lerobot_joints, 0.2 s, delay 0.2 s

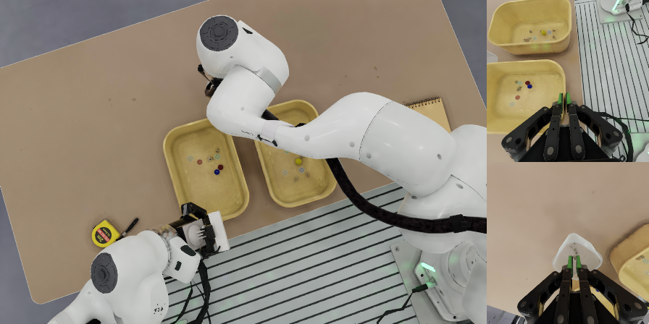R joints 33 36 2 -81 -2 116 85, 589 -3 63, -1 0 -100, -75 -66 0, 7. L joints -78 -36 51 -173 -9 171 75, 296 128 63, 8 -58 -81, -99 3 -12, 5. Camera 258 66 1251, 13 -4 -99, -33 -94 0
{"right_j1.pos": 32.7, "right_j2.pos": 35.6, "right_j3.pos": 2.5, "right_j4.pos": -80.9, "right_j5.pos": -1.5, "right_j6.pos": 115.8, "right_j7.pos": 85.4, "right_grip.pos": 8, "left_j1.pos": -77.5, "left_j2.pos": -35.9, "left_j3.pos": 51.1, "left_j4.pos": -172.7, "left_j5.pos": -8.9, "left_j6.pos": 171.4, "left_j7.pos": 75.3, "left_grip.pos": 6}

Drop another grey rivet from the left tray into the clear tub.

{"right_j1.pos": 32.8, "right_j2.pos": 35.2, "right_j3.pos": 2.5, "right_j4.pos": -81.0, "right_j5.pos": -1.4, "right_j6.pos": 115.4, "right_j7.pos": 85.5, "right_grip.pos": 22, "left_j1.pos": -77.5, "left_j2.pos": -35.9, "left_j3.pos": 51.1, "left_j4.pos": -172.7, "left_j5.pos": -8.9, "left_j6.pos": 171.4, "left_j7.pos": 75.3, "left_grip.pos": 0}
